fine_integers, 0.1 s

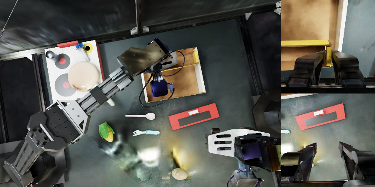R 12 -168 198, 3 -2 -100, -16 -99 2, 41. L 269 -7 82, -1 4 -100, -2 100 4, 8. Camera 131 54 767, 7 -2 -100, -19 -98 0
1232,-16835,19833,31131,-2460,483,4052,26932,-730,8155,379,-31342,-603,765

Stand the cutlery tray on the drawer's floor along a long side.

1230,-16837,19829,31110,-2485,482,4001,28748,-283,5987,537,-31345,-805,0
